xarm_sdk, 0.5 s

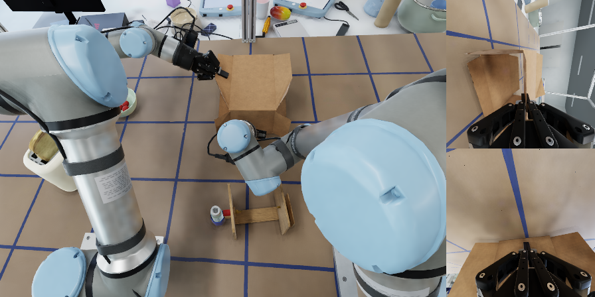R 485 -5 39, 57 -12 -81, 19 98 -1, 1. L 636 80 157, -17 -89 -42, -7 -42 91, 3. Camera 1 -2 775, 49 10 -87, 6 -100 -8
right.set_servo_cartesian([484.6, -5.1, 39.1, -179.5, 35.8, 169.3])
right.set_gripper_position(7)
left.set_servo_cartesian([635.7, 79.9, 156.7, 115.1, 0.3, -10.6])
left.set_gripper_position(33)

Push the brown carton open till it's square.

right.set_servo_cartesian([484.9, -7.6, 41.8, -180.1, 35.3, 169.0])
right.set_gripper_position(5)
left.set_servo_cartesian([635.6, 80.1, 156.5, 115.1, 0.3, -10.6])
left.set_gripper_position(0)
